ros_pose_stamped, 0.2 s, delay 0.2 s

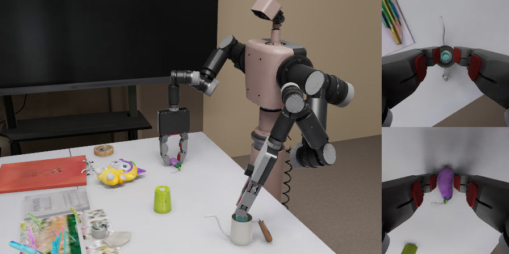R 412 -165 15, 0 -3 -100, -100 -2 0, 46. L 390 501 118, 29 -20 -93, -56 -83 0, 32. Camera 995 1675 895, -32 -88 -34, -94 34 0
right_pose: {position: {x: 0.4116, y: -0.1652, z: 0.0145}, orientation: {x: 0.715, y: -0.699, z: 0.013, w: 0.011}}
right_gripper: {position: 0.0464}
left_pose: {position: {x: 0.3895, y: 0.5005, z: 0.1175}, orientation: {x: 0.940, y: -0.290, z: 0.173, w: 0.055}}
left_gripper: {position: 0.0319}

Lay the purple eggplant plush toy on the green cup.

right_pose: {position: {x: 0.4111, y: -0.1672, z: 0.0181}, orientation: {x: 0.714, y: -0.700, z: 0.014, w: 0.013}}
right_gripper: {position: 0.0643}
left_pose: {position: {x: 0.3880, y: 0.5014, z: 0.1214}, orientation: {x: 0.940, y: -0.290, z: 0.173, w: 0.055}}
left_gripper: {position: 0.0447}
